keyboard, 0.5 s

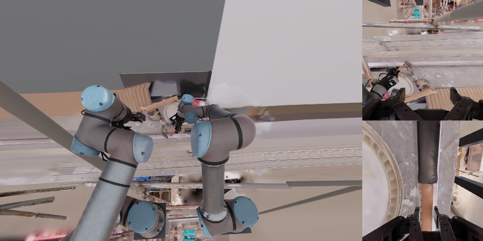R -38 916 639, -26 96 -13, 5 -12 -99, 30. L -239 546 438, -1 89 45, -100 0 -3, 88. Camera 967, 0 78 63, 100 0 0

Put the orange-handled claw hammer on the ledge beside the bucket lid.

R> f10 x30
